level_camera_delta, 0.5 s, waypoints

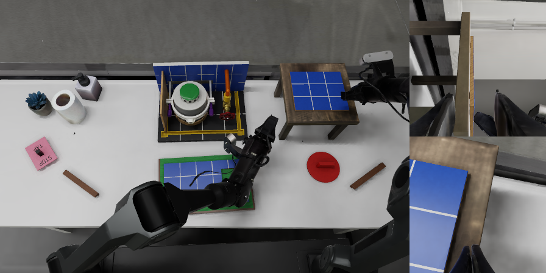R 420 681 453, -12 82 56, 98 0 21, 0. L 178 702 361, 50 0 87, 0 -100 0, 31. Camera 849, 0 91 42, 100 0 0

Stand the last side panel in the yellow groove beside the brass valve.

R496506503499500500500 L500500500500500500501
